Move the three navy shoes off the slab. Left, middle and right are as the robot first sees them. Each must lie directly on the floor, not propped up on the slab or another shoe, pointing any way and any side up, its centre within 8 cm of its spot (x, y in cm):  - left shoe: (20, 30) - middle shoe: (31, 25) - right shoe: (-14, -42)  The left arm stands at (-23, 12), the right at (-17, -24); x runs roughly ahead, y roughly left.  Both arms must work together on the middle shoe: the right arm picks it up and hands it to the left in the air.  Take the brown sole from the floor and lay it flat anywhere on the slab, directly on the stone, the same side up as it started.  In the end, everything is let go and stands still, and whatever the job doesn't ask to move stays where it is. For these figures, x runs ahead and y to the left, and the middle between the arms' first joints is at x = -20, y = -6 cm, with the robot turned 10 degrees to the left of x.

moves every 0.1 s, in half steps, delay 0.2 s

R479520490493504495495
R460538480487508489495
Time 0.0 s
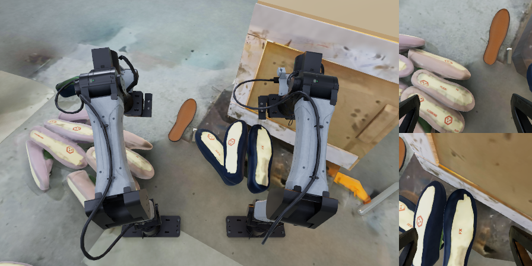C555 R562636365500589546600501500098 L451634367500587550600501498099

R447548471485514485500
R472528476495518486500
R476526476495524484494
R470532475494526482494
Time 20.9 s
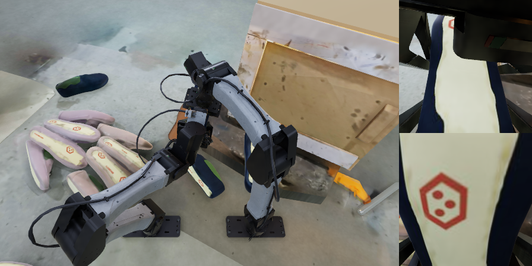C555 R504655383488593534596519480075 L502657373520534592597503478066

hold
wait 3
R498500500500500500524
R498500500500500500524
R498500500500500500519
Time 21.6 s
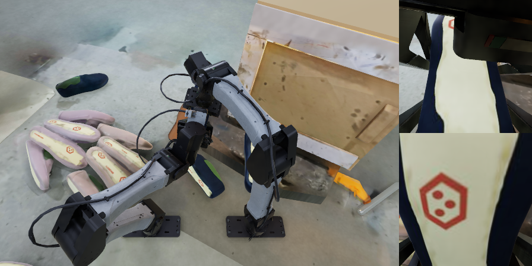C555 R504655383489593534596519480078 L503657373520534592597503478066

R500510500 L501464506509498491490
R500520500494500497500 L501432512517494486490
R500520500494500497500 L499434510517494488490
R509496515494500497500 L497438508515494489490
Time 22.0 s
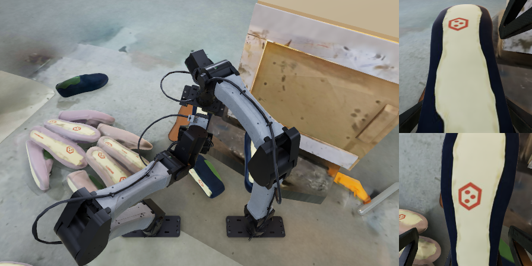C555 R504653384487592536596521481097 L503666372520542589597507475066

R521472528494500497500 L495438510515494489490
R517476531494500497500 L497438510515494489490
R538508517489498493500 L478438526513482489490
R556532499485496489500 L462438544513472487490
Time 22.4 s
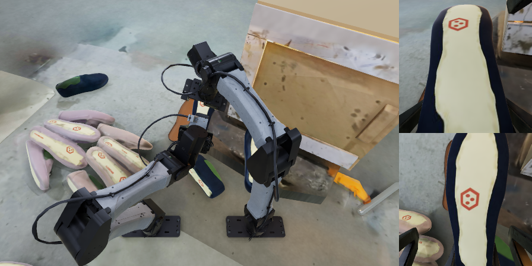C555 R507643386487591540595523480097 L503666372520542589597507475066

R569536490485496487500 L451436555513464487490
R576536473485494487500 L443434561513458487490
R577534459487494489500 L445430561515458487490
R578536455487494489500 L443428563515458487490
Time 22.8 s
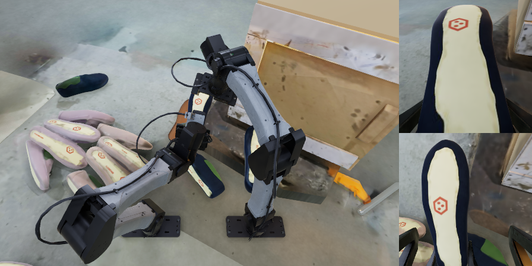C555 R517643387491591539596519478097 L498667376511544589599506485066

R551536467487492491500 L456432548517466488490
R543542462487492491500 L456434550517464490490
R544550448487492491500 L453436554517462490490
R553550437487496491500 L445434563517456490490
